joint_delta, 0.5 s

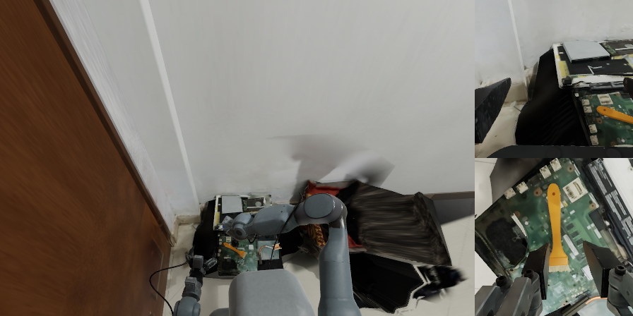R joints 45 81 -100 95 130 -38 22, 453 47 323, 16 12 -98, 82 -56 7, 34. L joints 101 -73 -32 -128 -14 13 2, 423 200 381, 95 -18 -26, -19 -98 0, 101. Camera -49 60 1542, 66 -4 -75, -7 -100 -1

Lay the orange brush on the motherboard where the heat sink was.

done
